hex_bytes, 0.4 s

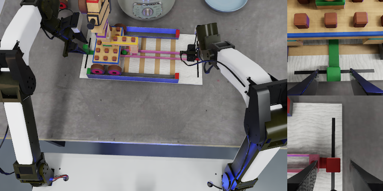R 207 753 450, 4 87 49, 100 0 -7, 42. L -234 750 483, 50 87 -3, -7 0 -100, 41. Camera 795, -1 94 35, 100 1 0

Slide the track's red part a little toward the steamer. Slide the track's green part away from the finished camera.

7FB8038328008008009067FA8088348008008009AA
